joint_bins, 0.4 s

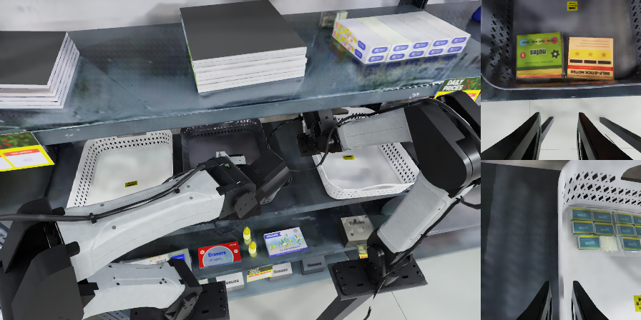R joints 15 92 44 -2 20 5, 389 -188 65, 67 -18 -72, -4 -98 21, 19. L joints -61 61 44 -56 -30 -56, 175 89 125, 56 2 -83, 0 -100 -3, 33. Camera -176 124 662, 66 -10 -74, -16 -99 0

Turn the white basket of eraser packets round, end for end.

128 128 128 127 127 127 26 128 128 128 128 128 128 90
